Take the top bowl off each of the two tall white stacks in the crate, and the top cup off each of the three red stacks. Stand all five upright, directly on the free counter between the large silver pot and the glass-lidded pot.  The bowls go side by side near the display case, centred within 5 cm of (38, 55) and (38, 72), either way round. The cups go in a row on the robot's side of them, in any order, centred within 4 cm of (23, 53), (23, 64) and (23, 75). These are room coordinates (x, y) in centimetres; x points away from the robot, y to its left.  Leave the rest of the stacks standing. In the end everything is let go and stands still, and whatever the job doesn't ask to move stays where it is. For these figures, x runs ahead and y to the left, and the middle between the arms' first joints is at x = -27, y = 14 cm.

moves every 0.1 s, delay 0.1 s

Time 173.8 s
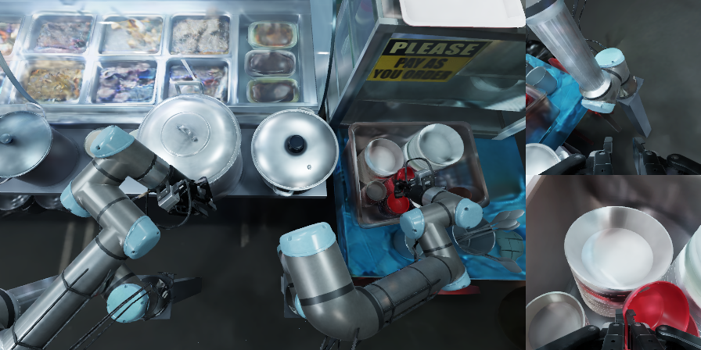C572 R627756328484583553593495536005 L467697288555577468423532445025

R503494498
R505489496
R504489496
R505484495
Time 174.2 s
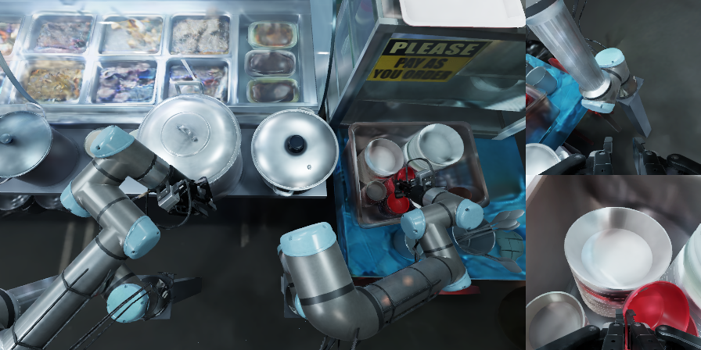C572 R628756327484583553593495536005 L467697288555577468423532445025

R505482495
R506479494
R506477493
R506478493
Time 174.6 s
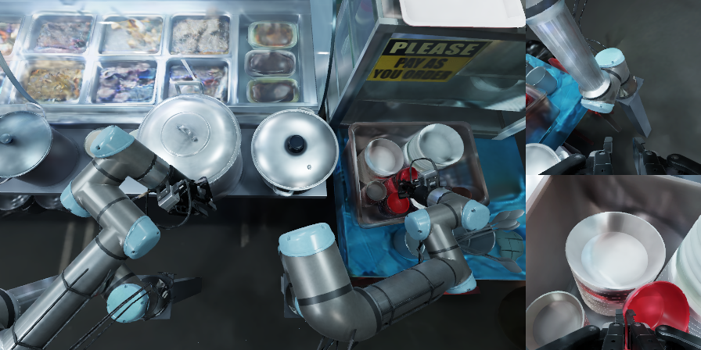C572 R629751326484583553593495536005 L467697288555577468423532445025

R506478493
R506478493
R506477492
R506478493
